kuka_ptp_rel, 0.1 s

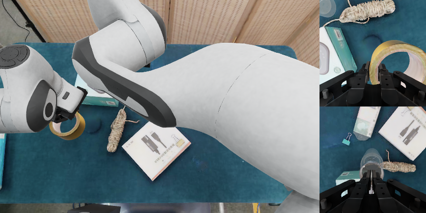R joints 13 18 28 -102 -9 118 89, 501 131 252, -1 -1 -100, -100 2 1, 3. L joints 0 -13 11 -155 4 142 69, 392 319 160, 0 0 -100, -95 30 0, 14. Camera 177 11 835, 36 2 -93, 10 -100 2

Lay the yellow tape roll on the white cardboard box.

R: PTP_REL {A1 -0.04, A2 0.17, A3 0.01, A4 -0.24, A5 -0.12, A6 0.38, A7 0.06}
R: GRIP(0.1)
L: GRIP(0.0)
